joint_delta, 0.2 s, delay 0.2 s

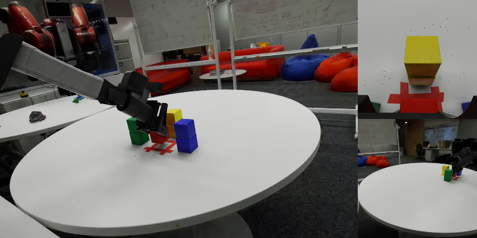R joints -11 129 91 -3 -9 -8, 564 -91 42, 77 1 -64, 1 -100 0, 47. Camera 45 -583 328, 75 57 -32, 55 -82 -16

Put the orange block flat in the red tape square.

R497524508501505499455
